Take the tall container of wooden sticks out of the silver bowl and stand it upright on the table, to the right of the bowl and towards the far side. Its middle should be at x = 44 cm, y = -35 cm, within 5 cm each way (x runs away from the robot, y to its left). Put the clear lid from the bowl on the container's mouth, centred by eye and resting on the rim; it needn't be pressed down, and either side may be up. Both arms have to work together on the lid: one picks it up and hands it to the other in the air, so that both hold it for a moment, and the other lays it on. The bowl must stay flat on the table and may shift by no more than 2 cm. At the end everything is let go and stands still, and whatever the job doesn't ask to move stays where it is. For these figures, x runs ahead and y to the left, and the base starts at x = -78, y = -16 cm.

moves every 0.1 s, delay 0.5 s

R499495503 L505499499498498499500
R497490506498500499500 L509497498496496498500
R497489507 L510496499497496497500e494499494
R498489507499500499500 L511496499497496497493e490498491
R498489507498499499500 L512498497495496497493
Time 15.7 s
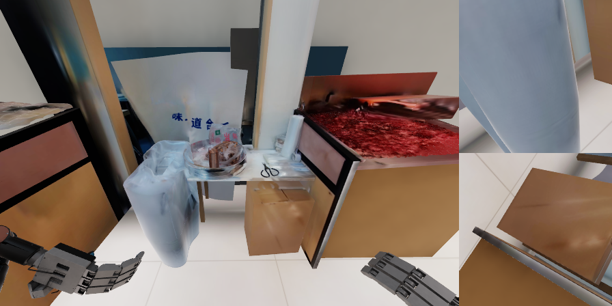C526 R617650294499583556499556417142e683590232 L379649335499538593600500501144e348633266 E500526

R497489507 L513497498496495496500
R497489507499500499500 L513496498496495497500e501502496
R498491506 L510497499497496498500e497500496
R499490506499500499500 L508498498497497498500
R497489507498500499500 L510497498496496497500
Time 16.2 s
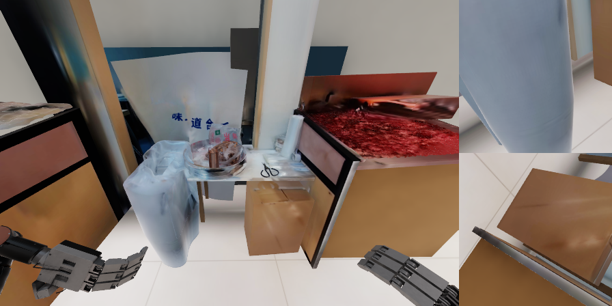C526 R616644298500585553501553415140e685584232 L385648334493546589599495510136e348633265 E500526

R497489507498500499500 L511497499497495497500
R498489507498499499500 L511497499497496497500
R497488507 L510497498496496497500
R498490506499500499500 L508497499497496498500
R498491506498500499494 L509497499497497498494
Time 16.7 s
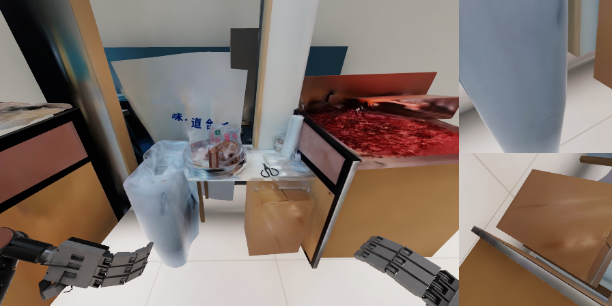C526 R614639301501586550502550414140e686578232 L391646333488553584598491520136e350635264 E500526

R497489507499500499494 L510497499497496497494
R497488507499500499500 L510496499497496497500
R497488507498500499500 L510497498496496497500
R497488507 L511497499497496497500
R498490506499499499500 L509497499497496498500
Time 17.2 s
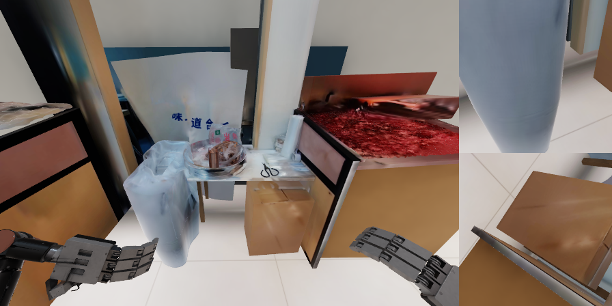C526 R612633305502588547503547412133e686572231 L396645332484560579595488528133e354637264 E500526

R498491506 L509497499497496498500
R498489507499500499500 L510497499497496497500
R497489507498500499500 L510497499496496497500
R496489506498500499500 L510497499496496498500
R496490506498500499500 L510497499497496498500e518505504
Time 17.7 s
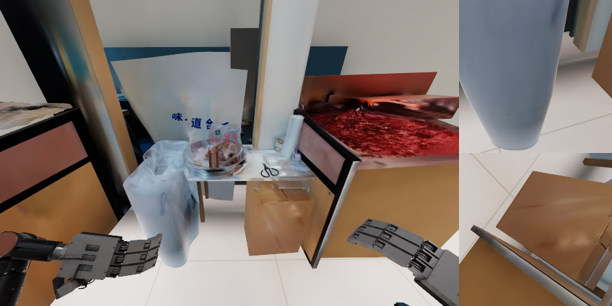C526 R611627308503590544505544410132e686566230 L402643331481566573592486537129e358639264 E500526

R498492505498500499500 L509497499498497497500e521500498
R498491505498500499495 L510496499497496497493
R497486507498499499495 L510495497496495497493
R497485508 L510494498496496497500
R497484508499500499500 L510495498495496497500
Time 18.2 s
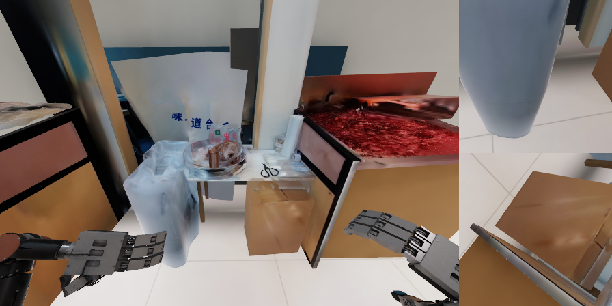C526 R609621312505591542506542409132e686562230 L407642330479572566588485545129e363639264 E500526

R496488507 L511496499497495497500e515486486
R497486507499500500500e500499495 L510495497497496498500
R497487506 L509495498496497498500
R497487507499500499500 L510494498496496497500e518489495
R497488507498500499500 L510495499497495497500e520487490
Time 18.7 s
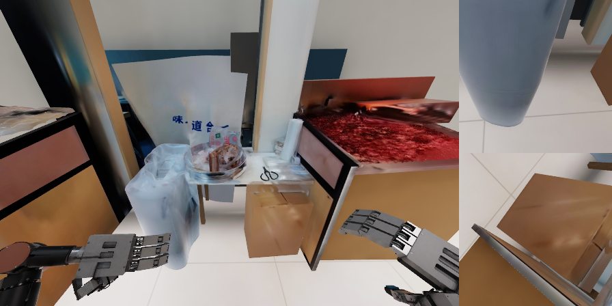C526 R610620316506592538508537408127e689563229 L415644328477578559583483554121e376640259 E500526

R497484507498500499500 L511493498496496497500
R497486507 L511494497496496497500
R497488507500499500500 L509495498497496498500
R497488507499499499495 L509494498496496498495
R497486507498500499495 L510492498496496497495e515486494
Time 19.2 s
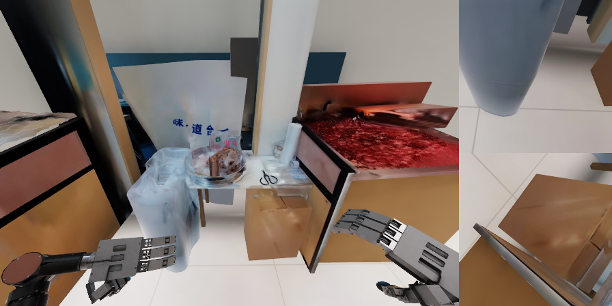C525 R607622317508593535507534406127e686571224 L419651329478583552578483560121e382642256 E500526

R497485507 L510490498496496497500
R497486508499500499500 L510490499496496497500
R497487507498500498500 L510491498497496497500
R497488506 L508493498497496498500
R497487507499499500500 L509491498496496498500
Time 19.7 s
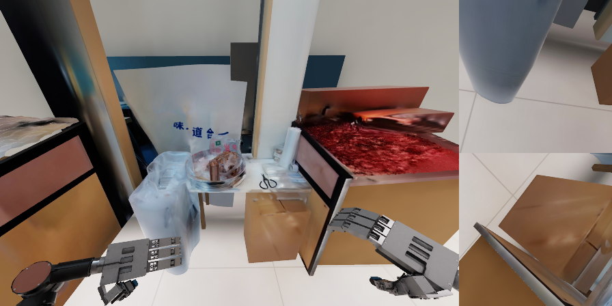C525 R605624325509594532507531405121e685576229 L425655333479587544573484566117e388643257 E500526

R497487507498499499500 L510490498496496497500
R497486508 L510490498496496497500
R496486507499500499500 L510490498496496497500
R497486507498500499500 L510490498496496497500
R497487506 L509491499497496498500
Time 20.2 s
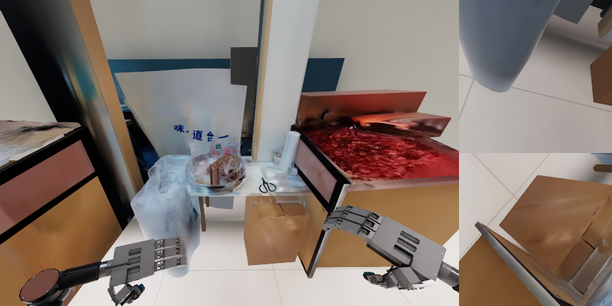C526 R604628324510595529510528404121e687584228 L431662325479591536566486574117e397645245 E500526

R497488506499500499496 L509491499497496498495e500486490
R497488507498500499500 L510491498496496497495e497484489
R497486508498499500500 L510490497496496497500
R497486507498499499500 L510490497496496497500
R498487508 L510491498497496498500e503484490
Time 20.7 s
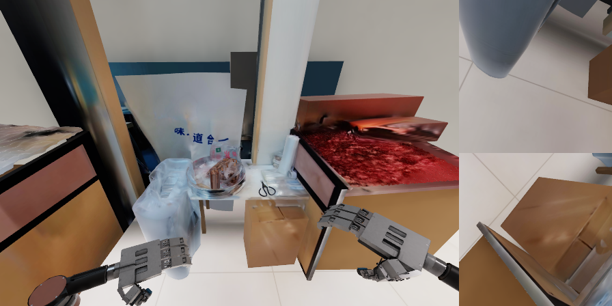C526 R601629329512596527511525404121e686587235 L435664325481594527558489580116e402644241 E500526

R497487506499500500500 L509490498497496498500e492490492
R497488506498500499500 L508492498496497498500
R497488508 L509492498496497498500
R497486508499500499500 L510489498496496497500
R497487507498500499500 L510490498497495497500e498485490
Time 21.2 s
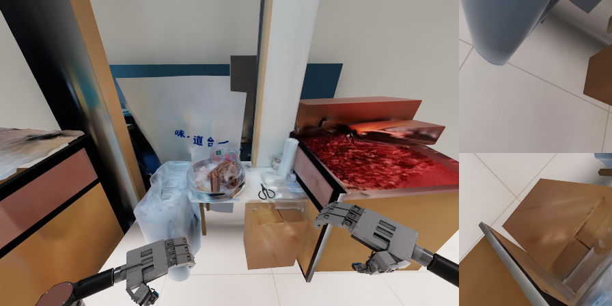C526 R605630334513596523511521403117e689590240 L445666326484597519552492585111e408644239 E500526

R497485507 L510489498496495497500e484492491
R497488506499499499500 L508492497497497498500
R498490506498499499494 L506490499499499500493
R498487507499500499494 L505485499498499499493
R498488508499500499500 L503487500499498499500e497487498
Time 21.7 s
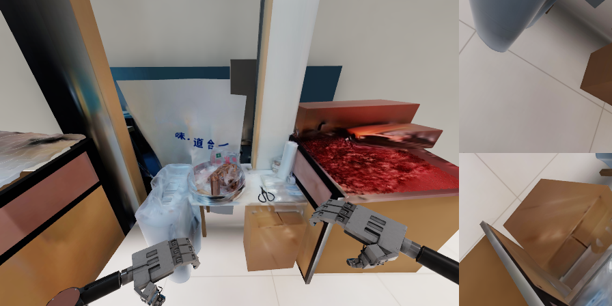C525 R599626337515597519512517402117e684586245 L446663325488599511544496590111e404639235 E500526

R497488506 L504485499498498499500e498483496
R498488507499500499500 L504486499498499499500
R497488506 L504485499499498499500
R498490504499500499500 L503489499
R498493503 L501489500499500499496
